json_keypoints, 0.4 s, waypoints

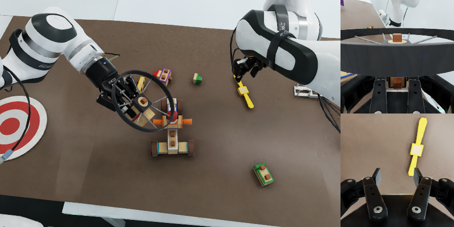R 557 -178 147, -2 11 -99, 50 -86 -10, 58. L 353 145 220, -55 -73 -41, -83 42 37, 32. Camera -7 8 859, 49 6 -87, 10 -99 -1
{"right": {"points": [559.6, -191.2, 266.0, 537.7, -144.6, 150.8, 576.4, -211.9, 142.7]}, "left": {"points": [419.1, 232.1, 268.2, 331.1, 156.0, 229.1, 373.9, 134.0, 209.9]}}

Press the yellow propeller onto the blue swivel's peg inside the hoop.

{"right": {"points": [593.8, -203.0, 174.2, 579.4, -166.3, 54.3, 608.1, -239.1, 54.1]}, "left": {"points": [420.1, 232.5, 269.2, 345.3, 149.6, 224.1, 362.1, 141.0, 216.6]}}
